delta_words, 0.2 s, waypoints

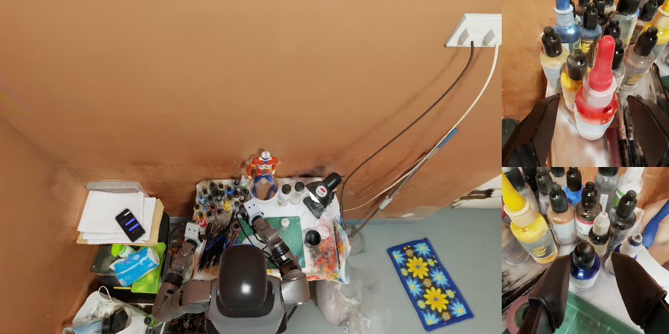R -10 1120 439, -45 51 73, 85 0 52, 35. L -191 1133 369, 23 42 88, 97 -1 -25, 58. Camera 1197, 1 87 49, 100 -1 0

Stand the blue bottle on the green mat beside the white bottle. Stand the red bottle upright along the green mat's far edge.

R left 12 down 3 away 9 tipaway 1 ccw 1 close 35 L right 4 down 8 away 9 cw 1 close 40
